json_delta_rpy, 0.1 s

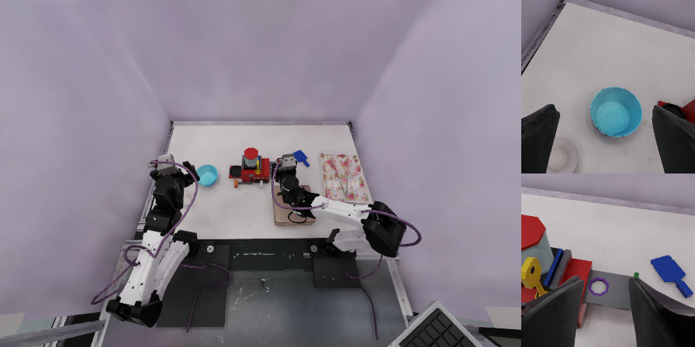R 314 -78 223, 99 12 -6, 13 -99 4, 40. L 255 319 269, 96 21 -17, 24 -96 16, 86. Camera -164 14 945, 51 -1 -86, 0 -100 1

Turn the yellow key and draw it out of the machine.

{"right": {"position": {"x": 0.4, "y": 10.4, "z": -6.0}, "rotation": {"roll": -0.5, "pitch": 0.4, "yaw": 1.0}, "grip": 0.40}}
